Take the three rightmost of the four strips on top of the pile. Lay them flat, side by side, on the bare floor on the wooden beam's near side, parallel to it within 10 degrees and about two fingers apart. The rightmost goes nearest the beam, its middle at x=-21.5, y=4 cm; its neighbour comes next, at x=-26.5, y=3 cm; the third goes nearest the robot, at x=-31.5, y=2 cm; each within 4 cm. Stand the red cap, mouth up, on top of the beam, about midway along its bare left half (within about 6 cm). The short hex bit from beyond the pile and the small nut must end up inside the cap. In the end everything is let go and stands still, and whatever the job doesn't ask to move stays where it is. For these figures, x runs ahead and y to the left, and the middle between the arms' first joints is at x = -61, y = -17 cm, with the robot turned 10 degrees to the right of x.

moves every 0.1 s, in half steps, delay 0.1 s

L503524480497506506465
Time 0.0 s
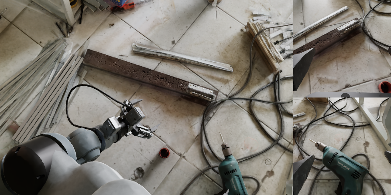C576 R578804244546558567581503442102e497728121 L506804315566559547558499419102e385728233

L507546461494510514465
L508552456494512514475
L511548456494512511493e495512535
L508556454492512515500e496514539
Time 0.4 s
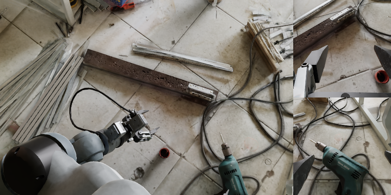C576 R578804244546558567581503442102e497728121 L507813308563566540552501415067e386730236

L510550455491512514500
L511548456493512513500
L508554454494512514500
L508552454493512513500
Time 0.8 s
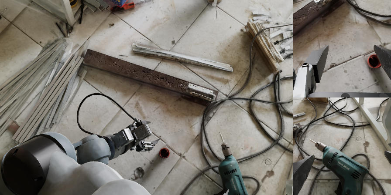C576 R578804244546558567581503442102e497728121 L509824298559575531545502411067e387734242

L510550455493512513500
L510550458494512514500
L510548458495512513500
L508528473496506507500e508514523
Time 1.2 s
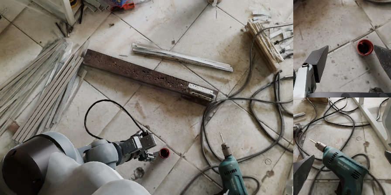C576 R578804244546558567581503442102e497728121 L510834290553582523537502407067e390738245

L506524478497506506500e508512523
L505524482498508507500
L505524479496506507500
L505518485497504506500
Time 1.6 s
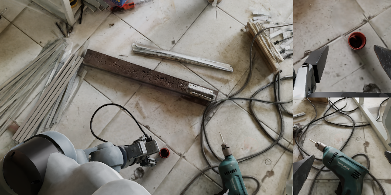C576 R578804244546558567581503442102e497728121 L510839285550585519534501406067e392740248

L506516486
L505514487499504501500
L503512489497504503500e502506517
L503512492
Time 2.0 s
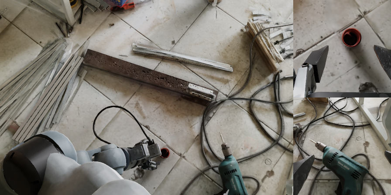C576 R578804244546558567581503442102e497728121 L511842283549586516532500405067e393742248

L503512492500502503500
L500510492
L503504494
Le501502510
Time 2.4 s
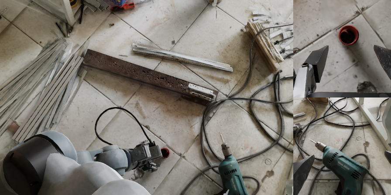C576 R578804244546558567581503442102e497728121 L511843281548587516531500405067e394743250

Le500502511
hold
hold
hold
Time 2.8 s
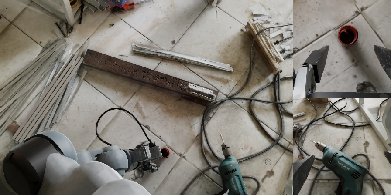C576 R578804244546558567581503442102e497728121 L511843281548587516531500405067e395744251

L514522506
L524544511
L529556511
L528558509
L521548508e533526524
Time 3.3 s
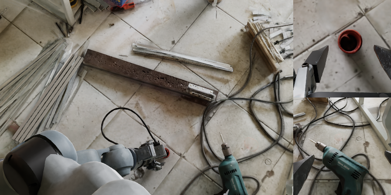C576 R578804244546558567581503442102e497728121 L516852283548586516531500405067e399747253

L517536506e525518526
L510522505
L506512503
L503506500499500501466
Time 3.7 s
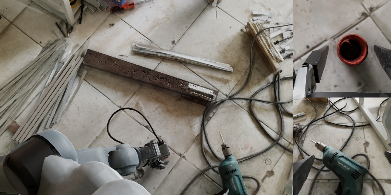C576 R578804244546558567581503442102e497728121 L519858285548587516531501405067e404751256

L501502499499500501466
L503498497500500500477
L502500496500500500494
L502500496500500500495
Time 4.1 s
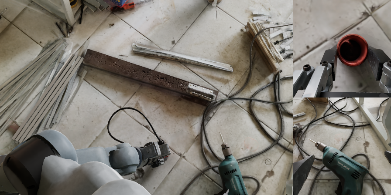C576 R578804244546558567581503442102e497728121 L519858285547587516531500405039e404751256

L500500500500500500495
L500486500500500500505
L500472500
L499438501
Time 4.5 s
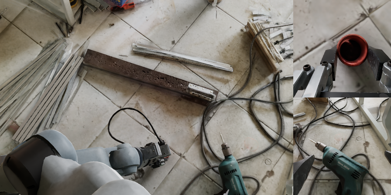C576 R578804244546558567581503442102e497728121 L520856284547587515530500405039e403750256

L497412503e467478512
L504436504e477486513
L506474500
L499500496
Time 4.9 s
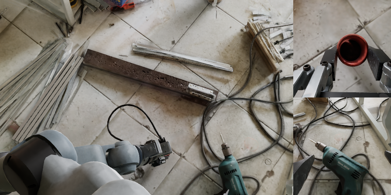C576 R578804244546558567581503442102e497728121 L520845285548587516531500405039e400748258

L497502497
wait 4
L484494526
L472488552
L465484574
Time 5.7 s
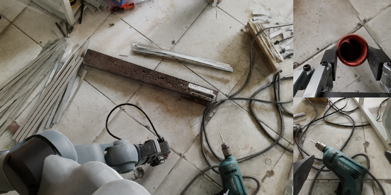C576 R578804244546558567581503442102e497728121 L516844289547587515530500405039e398747260

L479486550
L479488550501494499500e484486529
L474488557499488499500e484484526
L467488573503486500500
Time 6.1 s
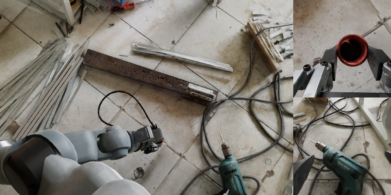C576 R578804244546558567581503442102e497728121 L511842300546587516534499406039e394744265

L470490570503480500500
L468494568500472500500
L474496557500474500500e499498493
L470498559501474499500e499498501
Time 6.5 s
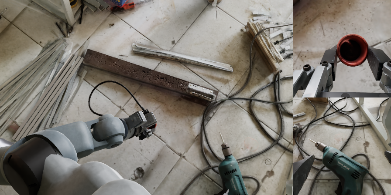C576 R578804244546558567581503442102e497728121 L504841312543587524550500413039e393743264

L468498566503472500500
L470500561501474501500
L471500557500474500500e506504500
L468498566500470500500e504504507
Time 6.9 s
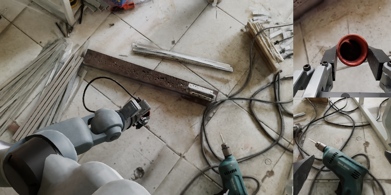C576 R578804244546558567581503442102e497728121 L498841323537587532565500424039e394744262

L473496564503476500500
L475496564501474499500
L471498566501470499500
L474496563501474499500e506504521
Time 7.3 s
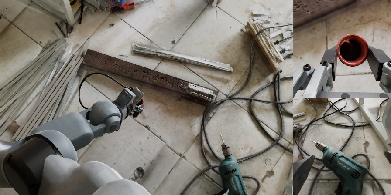C576 R578804244546558567581503442102e497728121 L492841336530587539579500439039e395745262

L473496561501474499500e502502534
L470496570503472500500
L477498560501474499500
L474498563501474499500e513508526
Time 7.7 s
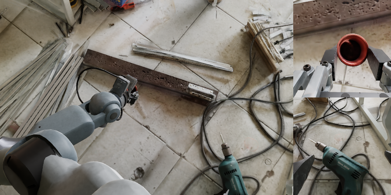C576 R578804244546558567581503442102e497728121 L486841346523587543588500453039e398747264

L470498567500472500500e510506537
L473496564503476503500
L476500562503476500500
L473506564501474499500e517508533
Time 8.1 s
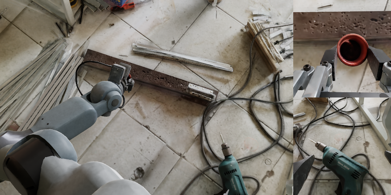C576 R578804244546558567581503442102e497728121 L480841358514587547595501470039e401749269

L471504563501474499500e510502543
L477504555503488500500
L485510539
L483510535
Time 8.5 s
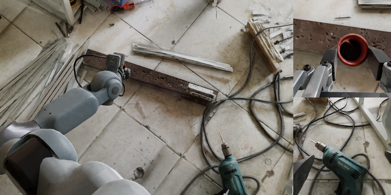C576 R578804244546558567581503442102e497728121 L475843368509587549598500482039e403749275

L488506531e489484544
L491504528e486480546
L491504522
L497506514
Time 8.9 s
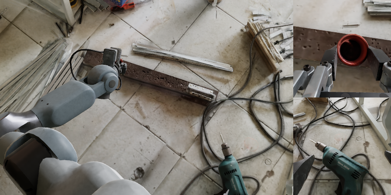C576 R578804244546558567581503442102e497728121 L472845374508587549598501482039e401746282

L498502516
L497500517e495488527
L497502517e493484531
L497502514
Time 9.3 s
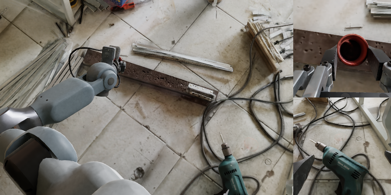C576 R578804244546558567581503442102e497728121 L470846376508587549598501483039e400745284

L503500506
L504498504
L504496504
L504496504
L504498504
L504498504
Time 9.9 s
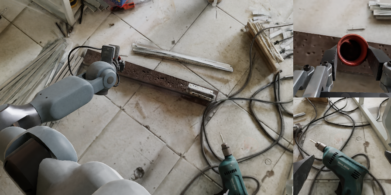C576 R578804244546558567581503442102e497728121 L470846377508587549598500482039e400744286

hold
hold
hold
L500508497
L500514494
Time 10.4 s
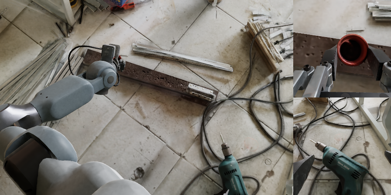C576 R578804244546558567581503442102e497728121 L471846377509586549598500482039e400745286

L497516491
L499516493
L497514494e498496510
L499514493e498494510
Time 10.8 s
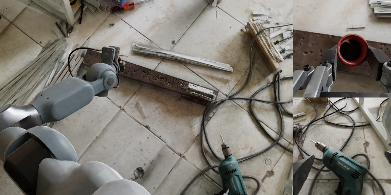C576 R578804244546558567581503442102e497728121 L471849376509587549598500483039e401745286

L497510497
L500506497499500501522
L500502500500500500522
L501500499500500500516
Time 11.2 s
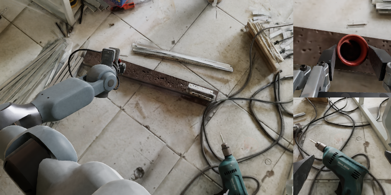C576 R578804244546558567581503442102e497728121 L470850376508587549598500482051e400744287

hold
L497502497
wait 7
L500458506
L500416511
